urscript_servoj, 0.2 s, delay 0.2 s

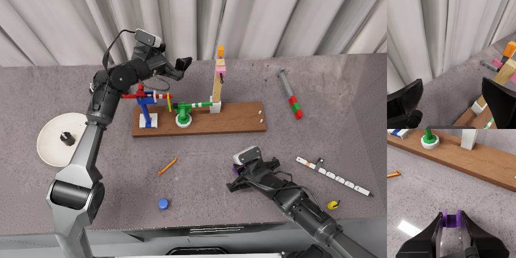R joints 36 63 -37 -12 22 15, 268 -137 81, 63 32 -71, 46 -89 1, 23. L joints -14 114 -122 -35 44 34, 532 47 259, 68 -60 -42, -64 -77 6, 89. Camera 2 9 852, 45 -1 -89, -3 -100 0
servoj([0.6228, 1.1081, -0.6393, -0.2086, 0.3864, 0.2688]) # right
rq_move(195) # right
servoj([-0.2480, 1.9873, -2.1254, -0.6131, 0.7597, 0.5885]) # left
rq_move(28) # left

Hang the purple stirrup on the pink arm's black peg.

servoj([0.6233, 1.0990, -0.6672, -0.1969, 0.4231, 0.2546]) # right
rq_move(255) # right
rq_move(25) # left
